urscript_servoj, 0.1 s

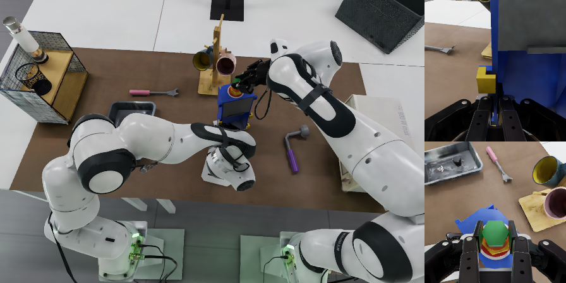R joints 4 -12 19 -121 51 134 -72, 525 -52 326, 24 67 -71, 93 -36 -3, 35. L joints -14 27 -51 -125 99 99 -138, 484 -2 91, 89 29 -35, 30 -95 0, 6. Camera -40 12 1045, 41 1 -91, 6 -100 1
servoj([0.0647, -0.2030, 0.3399, -2.1202, 0.8879, 2.3372, -1.2547]) # right
rq_move(154) # right
servoj([-0.2519, 0.4638, -0.8883, -2.1786, 1.7233, 1.7334, -2.4068]) # left
rq_move(236) # left

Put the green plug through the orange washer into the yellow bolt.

servoj([0.0662, -0.1954, 0.3292, -2.1184, 0.9046, 2.3174, -1.2931]) # right
rq_move(254) # right
rq_move(255) # left
